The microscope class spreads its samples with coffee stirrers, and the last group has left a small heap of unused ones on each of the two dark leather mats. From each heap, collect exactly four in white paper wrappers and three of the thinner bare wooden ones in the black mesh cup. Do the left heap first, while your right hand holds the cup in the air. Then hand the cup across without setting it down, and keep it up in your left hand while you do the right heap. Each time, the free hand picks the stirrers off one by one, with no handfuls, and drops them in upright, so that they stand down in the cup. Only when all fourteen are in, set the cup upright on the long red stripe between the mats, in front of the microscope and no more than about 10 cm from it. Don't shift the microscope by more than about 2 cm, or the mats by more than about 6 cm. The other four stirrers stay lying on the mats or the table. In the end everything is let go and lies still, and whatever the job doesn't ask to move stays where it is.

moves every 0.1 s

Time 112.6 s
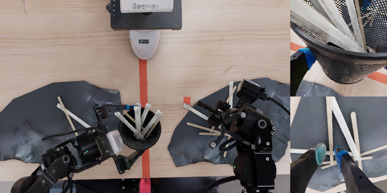C589 R551670237500600501587500451014e552606184 L504654236587536535537502407085e433597185

R501506498499500500500
R501508498
R500508499
R499504501500500501486
R500502501500500500487
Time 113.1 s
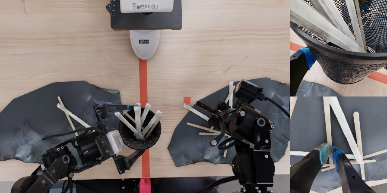C589 R550672237498600500587501451004e552606185 L504654236587536535537502407085e433597185

R502502500
R503502499
R503502499
R502497499502499499496
R502493500504498500496
R501485500508496501496
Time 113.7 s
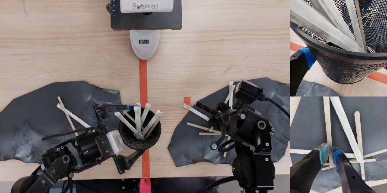C589 R550671237498600504588504453004e552606183 L504654236587536535537502407085e433597185

R500480500510494501496
R498478500511494501496
R496478500511494501496
R496480500511494501496
R496481500510495501496
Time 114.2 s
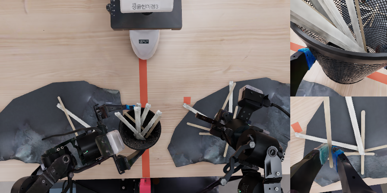C589 R547661237493598521592514463004e554606173 L504654236587536535537502407085e433597185

R498488500506497500496
R501495500
R502499499
R502499499
R502499500
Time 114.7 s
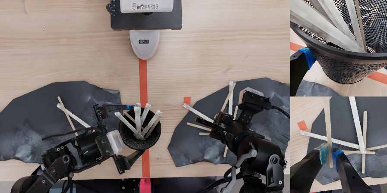C589 R547659237492597524592516465004e554606171 L504654236587536535537502407085e433597185

R502499500
hold
hold
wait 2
R497491501507496502507
R495481501513493503500
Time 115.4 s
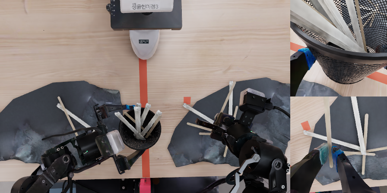C589 R546657238490595530593520470005e555605168 L504654236587536535537502407085e433597185

R486469500520490503500
R478460500524488504500
R469457499525487505500
R467456499524487505500
R463457497524487506500
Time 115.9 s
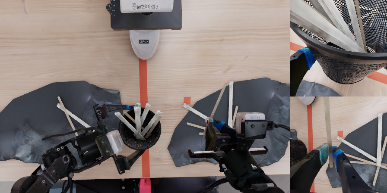C589 R535637239474574562594533501005e555600153 L504654236587536535537502407085e433597185

R462458497524487506500
R460462495523486506500
R460464495524485506500
R460472494524485506500e506490489
R459479494524484506500e507494495
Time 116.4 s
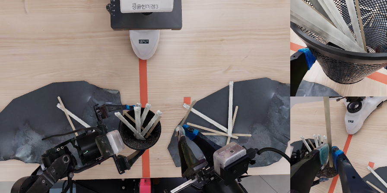C589 R516617238449536578585534540005e555595144 L504654236587536535537502407085e433597185

R460493493523484505500
R462503493522485505500
R467516494518487504500
R471522496515489503500
R480525496508493502500
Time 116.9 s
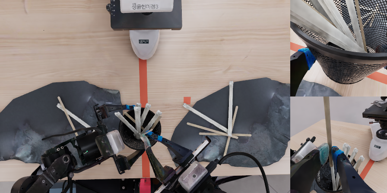C589 R500620234431505572571521567005e556598148 L504654236587536535537502407085e433597185

R487524497504496501500
R493517499502498501514
R496511500500499500512
R497505500500500500507
R497502500e504501503
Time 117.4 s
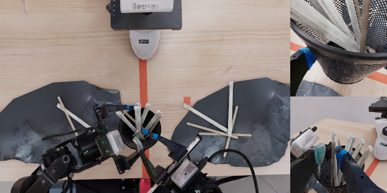C589 R498625233429502570569520569016e555600151 L504654236587536535537502407085e433597185

R497501501e504501503
hold
hold
hold
hold
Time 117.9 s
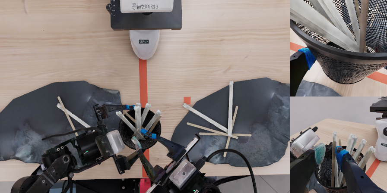C589 R497625233429502570569520570016e556599152 L504654236587536535537502407085e433597185

hold
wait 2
R504499499493502497507
R508497498487505494507
R521496500479509490500
R532500503473511487500
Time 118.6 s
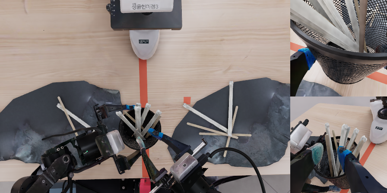C589 R502628233436528571577527558022e556598149 L504654236587536535537502407085e433597185

R541503508473512486500
R544507511473511487500
R547513514473511487500
R548514518476511486500
R550519518476510486500
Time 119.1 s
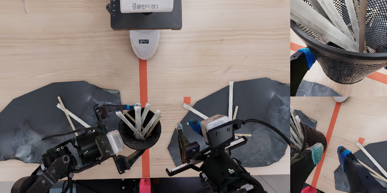C589 R524636238461574555592527528022e557601157 L504654236587536535537502407085e433597185

R550523517476510487500
R551528517475510487500
R549530516475510487500
R549535516475510487500
R547538514475510488500e513491552
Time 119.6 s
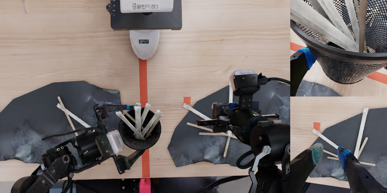C589 R547652245488597521599512503022e561604181 L504654236587536535537502407085e433597185

R540538510479508490500e510489545
R535536507483506491500
R521531504489504494500
R511526502494502497500
R502515500497500499500
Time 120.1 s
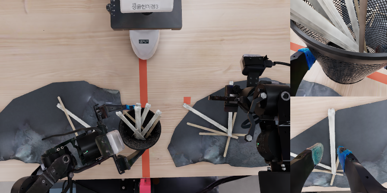C589 R559666248499600501600501493022e561600196 L504654236587536535537502407085e433597185

R501506499
hold
hold
hold
hold
hold
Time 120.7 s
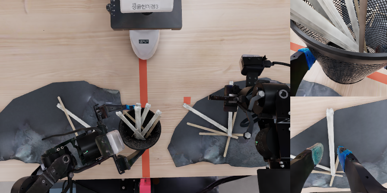C589 R559667248500600500600500494022e560600197 L504654236587536535537502407085e433597185

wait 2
R500504500
R500509501500498500500
R500512500
R500513499
R500509499
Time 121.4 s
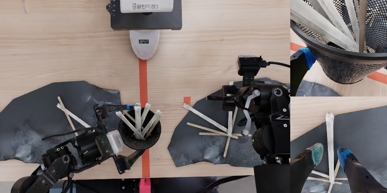C589 R559672249500600500600500496022e559600198 L504654236587536535537502407085e433597185

R500506499
R500503500500500500478
R500501500500501500478
R502501499500501500489
R503501498500501500493
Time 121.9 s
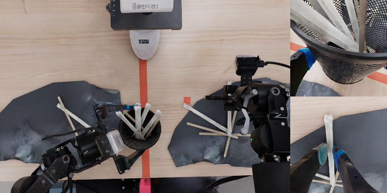C589 R559672249499600501600501496008e559600199 L504654236587536535537502407085e433597185

R503501498500501500493
R502501499500501500493
R502494500502500500493
R502488500504499501493
R499478501508497503493
R494471501511495505493
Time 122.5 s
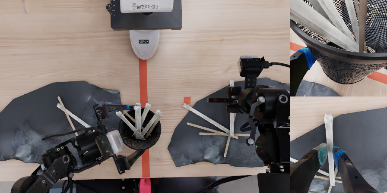C589 R559667250497600508600504499008e561601194 L504654236587536535537502407085e433597185

R492471501511495504493
R491473501510495504493
R493484500506497503493
R498493499e507498495
R500499498e506498498
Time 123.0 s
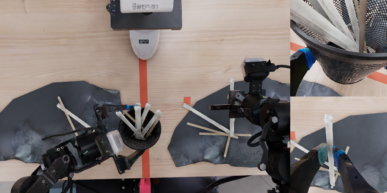C589 R556659250491598519600508504008e565601187 L504654236587536535537502407085e433597185

hold
hold
hold
R497488500505497502507
R495478501510495504500
R488466504517493506500
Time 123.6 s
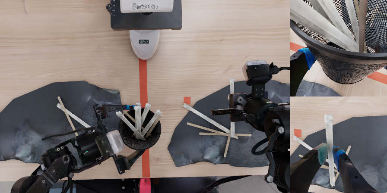C589 R554654250486595527599512509008e567601183 L504654236587536535537502407085e433597185

R481458506520492507500
R473455505521492507500
R469456505520492507500
R464457503518493508500
R462458502517493508500
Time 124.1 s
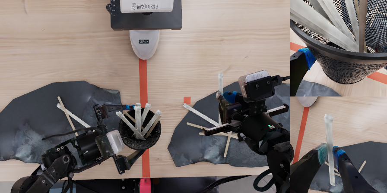C589 R540633252469579553594519527008e568601173 L504654236587536535537502407085e433597185

R460458500517494508500
R459459499517494508500
R458461496517493509500e493502489
R457463493517493509500e493502489
R457467489517492509500
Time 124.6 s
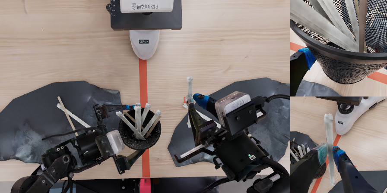C589 R520613251452555568587523543008e565601167 L504654236587536535537502407085e433597185

R456470486518491509500
R458481481520490509500
R459489477521489509500
R466510474518489507500
R474526474516490505500
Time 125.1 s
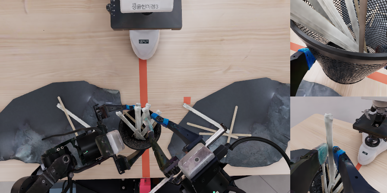C589 R502606242434518573575514564008e562600156 L504654236587536535537502407085e433597185

R484539477509493503500
R491541481505495502500
R496534489502497500500
R498528492
R499517496499499500514
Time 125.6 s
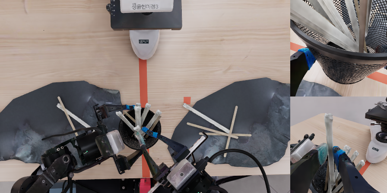C589 R499620235430511570571511570010e562598153 L504654236587536535537502407085e433597185

R499511497500499500512
R499505499500499500507
R499502500
hold
hold
